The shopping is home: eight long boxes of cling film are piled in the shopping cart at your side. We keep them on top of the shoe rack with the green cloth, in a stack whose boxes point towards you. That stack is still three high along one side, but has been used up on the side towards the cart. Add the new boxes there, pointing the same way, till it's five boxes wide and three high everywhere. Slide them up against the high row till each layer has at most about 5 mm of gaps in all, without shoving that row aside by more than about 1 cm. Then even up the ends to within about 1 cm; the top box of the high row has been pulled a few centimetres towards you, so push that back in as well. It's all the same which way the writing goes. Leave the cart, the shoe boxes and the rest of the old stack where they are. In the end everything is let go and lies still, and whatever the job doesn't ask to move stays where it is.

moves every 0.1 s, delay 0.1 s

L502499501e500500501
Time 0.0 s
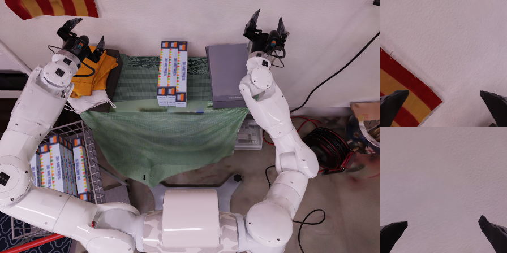C568 R574658420525484595593530480088e595701296 L418666411523522595567567468088e395645271

L507495503501499497500e501500502
L515491505503498493500e502500505
L523488507504497490500e504500508
L529488508503497488500e505500511
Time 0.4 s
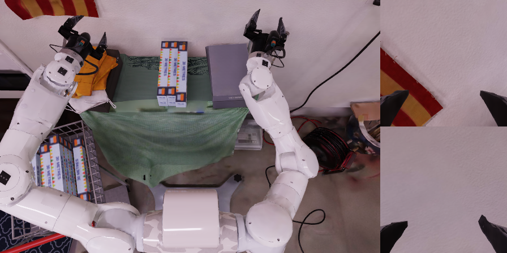C568 R574658420525484595593530480088e595701296 L421663412522518596572563472088e396645272

L534489508503496486500e506501513
L536492507501494484500e507502515
L540499505499493482500e508503517
L541504502497493482500e509503518
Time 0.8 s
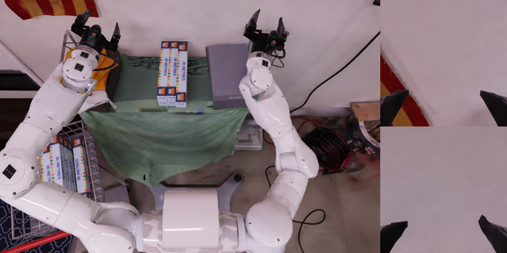C568 R574658420525484595593530480088e595701296 L435657416515509598589542483088e399646278

L543514498493493482500e510505518
L543521493491492483500e510506519
L545530487488493484500e511508519
L546537481485494486500e511509519
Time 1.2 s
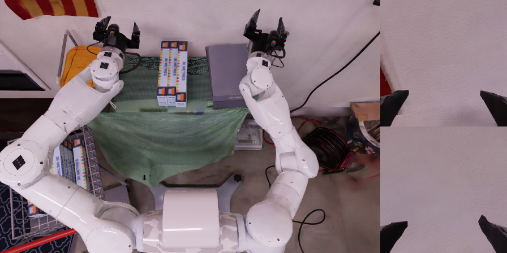C568 R574658420525484595593530480088e595701296 L450664413506518598598516491088e402648285

L545541475482494488500e511511519
L545544468480495491500e511512519
L543543462480496493500e511512517
L540541458481498496500e510512516
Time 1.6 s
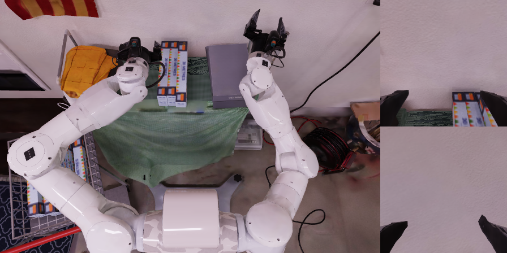C568 R574658420525484595593530480088e595701296 L464678403501540591600501498088e406652291

L536538457481500498500e509513514
L531533457482501499500e509513513
L525527459484501501500e508512511
L520522463487502502500e507510509
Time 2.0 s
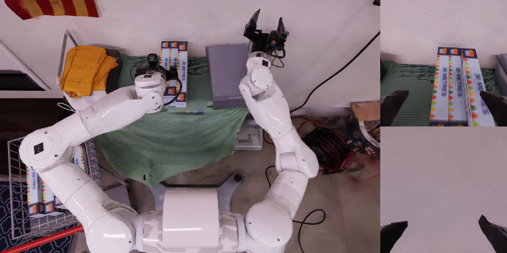C568 R574658420525484595593530480088e595701296 L478693383501565576600498501088e410657297

L516517469489502502500e506508507
L511512477492502502500e504507505
L507507487496502501500e502505503
L503504494e501502501
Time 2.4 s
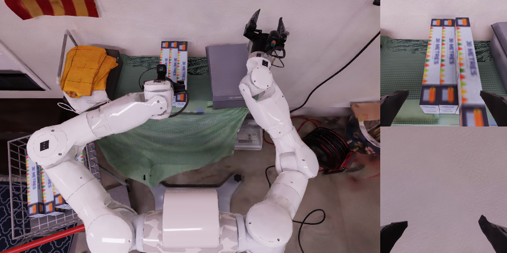C568 R574658420525484595593530480088e595701296 L483698374502573568600499498088e411659299

L500502498
hold
hold
hold
L500502498500499500460
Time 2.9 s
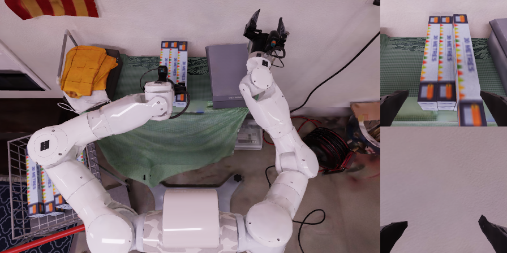C568 R574658420525484595593530480088e595701296 L483698374502573568600499498088e411659299

L502504497500500500460
L509514490500500500460
L516523483499500500460e507489502
L519527479499501501460e510485503
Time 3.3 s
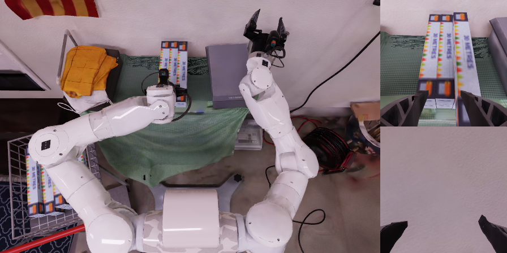C568 R574658420525484595593530480088e595701296 L486704370501574567600499500028e412659300

L519522482501501501473
L519525482500502500491
L518529482
L512532496e514496508
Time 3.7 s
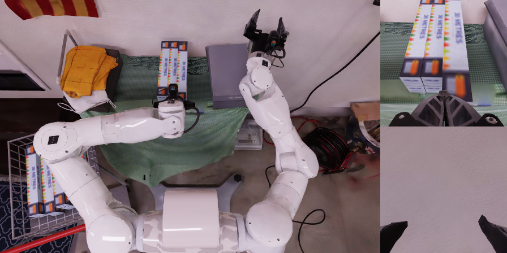C568 R574658420525484595593530480088e595701296 L493714363502574568600499499000e416657302

L507534510e515495508
L504529518
L504518526
L504510532
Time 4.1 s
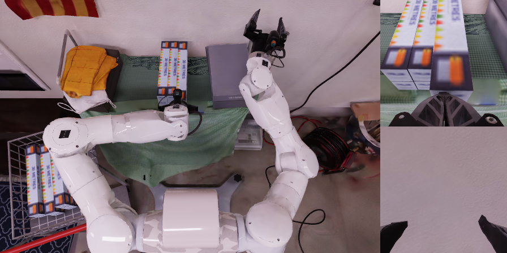C568 R574658420525484595593530480088e595701296 L494724368501574567600500498000e420658305

L502503536
L502502523
L502501511
L496481491
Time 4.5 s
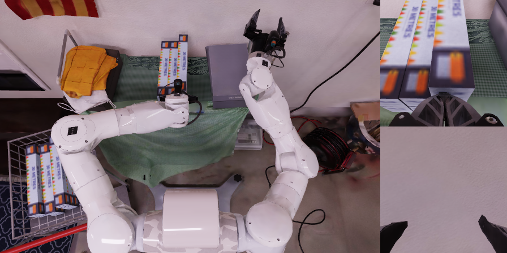C568 R574658420525484595593530480088e595701296 L494726379501574567600500499000e421658305

L489461478
L472450484
L460453493e465480468
L470471499e478487478
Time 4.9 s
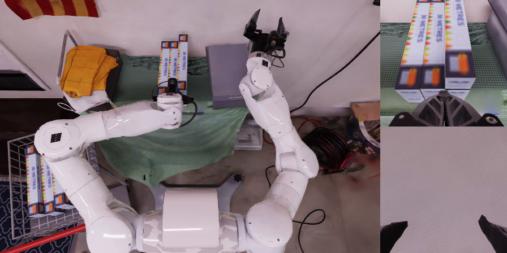C568 R574658420525484595593530480088e595701296 L485711372501575566600501497000e415654300

L490486502
hold
hold
hold
hold
